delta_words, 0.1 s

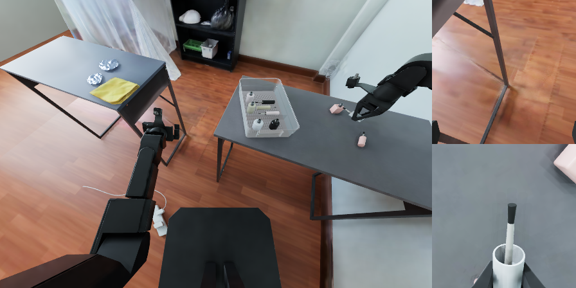R 506 372 329, 1 100 -2, 80 1 60, 18. L -233 511 393, -7 52 85, 99 13 0, 99. Base. Camera 439, 0 87 50, 100 -1 0

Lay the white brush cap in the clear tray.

R left 2 up 6 away 5 tipaway 1 close 6 B500500500
